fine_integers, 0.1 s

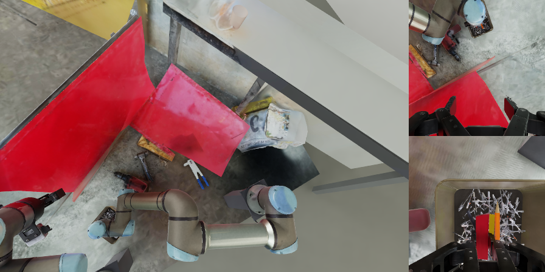R 230 368 77, 0 0 -100, -50 86 0, 21. L 395 409 636, 28 1 -96, -11 99 -2, 77. Camera 228 62 1422, 20 -32 -93, -43 -88 21
22953,36824,7711,-8180,30319,-46,2077,39491,40877,63603,-1649,28522,-118,7736

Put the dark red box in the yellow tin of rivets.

22983,36853,7724,-8167,30298,-27,2217,39481,40891,63596,-1660,28535,-120,7766
